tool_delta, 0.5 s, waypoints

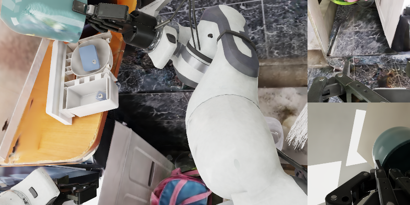R -298 342 429, -57 -82 -7, -77 51 38, 5. L -448 629 161, 8 89 45, -98 -2 19, 88. Camera 1218, -33 83 46, 93 37 0

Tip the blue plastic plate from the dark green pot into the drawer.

R527460446472494494495 L500500500500500500501
